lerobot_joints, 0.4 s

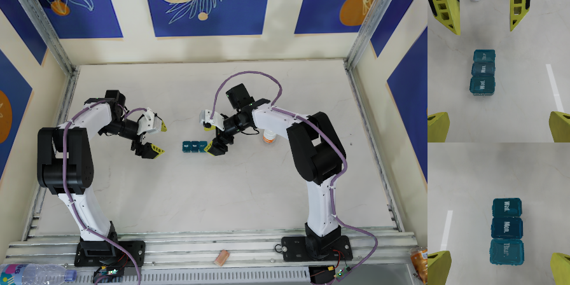R joints 29 116 79 -26 -44 -49, 348 13 77, -4 76 -65, 100 0 -7, 79. L joints -1 107 72 -55 55 90, 327 155 110, -3 -81 -58, -100 2 1, 78. Camera -178 -11 956, 50 0 -86, -2 -100 -2
{"right_j1.pos": 28.7, "right_j2.pos": 116.2, "right_j3.pos": 79.0, "right_j4.pos": -26.4, "right_j5.pos": -43.6, "right_j6.pos": -48.6, "right_grip.pos": 85, "left_j1.pos": -1.5, "left_j2.pos": 106.8, "left_j3.pos": 71.9, "left_j4.pos": -55.3, "left_j5.pos": 55.0, "left_j6.pos": 90.4, "left_grip.pos": 84}

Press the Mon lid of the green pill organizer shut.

{"right_j1.pos": 27.5, "right_j2.pos": 114.1, "right_j3.pos": 82.0, "right_j4.pos": -31.2, "right_j5.pos": -45.8, "right_j6.pos": -51.8, "right_grip.pos": 85, "left_j1.pos": -0.8, "left_j2.pos": 105.4, "left_j3.pos": 73.0, "left_j4.pos": -59.5, "left_j5.pos": 55.9, "left_j6.pos": 92.3, "left_grip.pos": 85}
